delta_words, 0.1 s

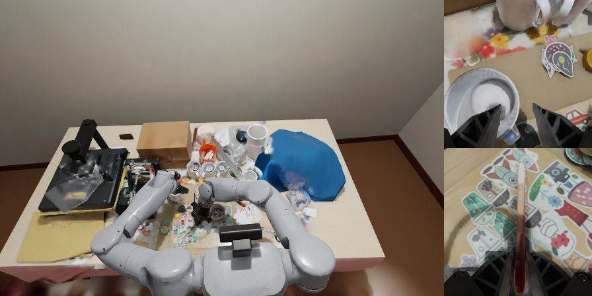R -170 1201 436, -35 87 -35, -70 0 71, 12. L -262 1117 581, 9 94 33, 96 0 -27, 33. Camera 1214, -2 79 62, 100 3 0

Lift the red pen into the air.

R left 1 down 1 near 2 tipaway 0 close 12 L right 3 down 23 away 5 tipnear 1 open 1
